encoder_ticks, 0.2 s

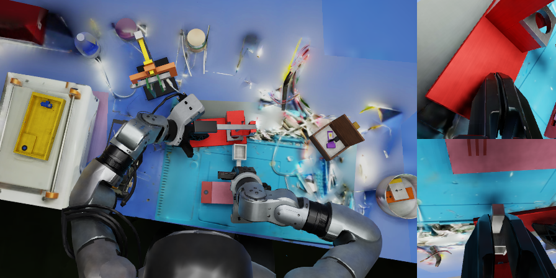R joints -41 -44 58 -34 -73 -14 81, 207 -64 49, 41 9 -91, 0 99 10, 10. L joints -56 35 -44 22 -50 52 -35, 287 17 19, 5 -71 -70, -71 -52 48, 0. Camera 159 8 873, 14 0 -99, 4 -100 1
1576,1545,2713,1661,1219,1892,2972,10,1410,2446,1547,2298,1480,2644,1652,0

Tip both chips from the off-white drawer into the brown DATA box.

1560,1564,2765,1678,1178,1875,2981,0,1410,2445,1547,2297,1479,2652,1660,0
